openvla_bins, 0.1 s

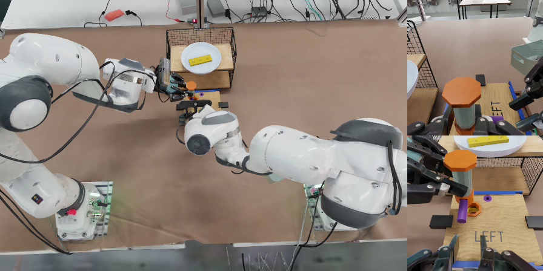R -34 -95 1041, -2 -36 93, 100 -4 1, 31. L -60 -189 1044, 87 14 48, 5 93 -37, 27. Camera 1055, -1 -40 -91

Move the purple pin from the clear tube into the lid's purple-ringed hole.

128 128 128 128 128 128 93 128 129 130 128 128 128 0
